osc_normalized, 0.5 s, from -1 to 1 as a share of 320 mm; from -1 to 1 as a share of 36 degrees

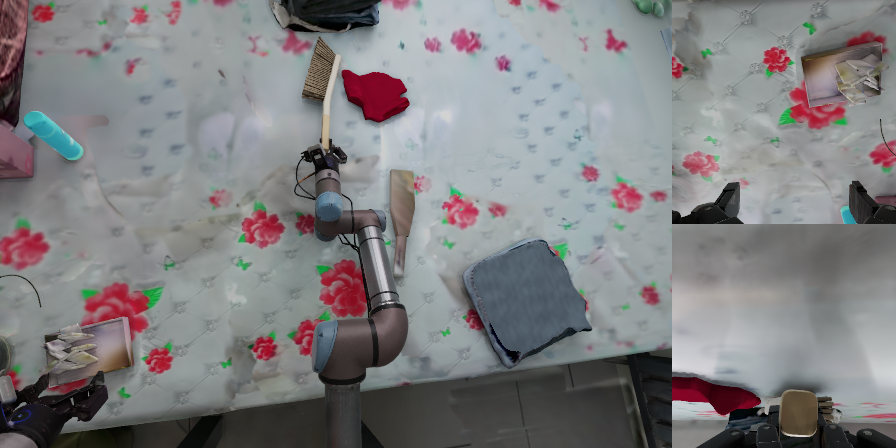R 1035 -145 75, 89 -3 -45, 3 100 0, 27. L 369 372 426, 48 1 -88, -1 100 1, 88. Camera 458 -4 1242, 25 -14 -96, -2 -99 14

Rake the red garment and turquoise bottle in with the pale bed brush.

[0.013, 0.000, -0.084, 0.010, 0.247, -0.013, 1.00, 0.000, 0.000, 0.000, 0.000, 0.000, 0.000, -1.00]
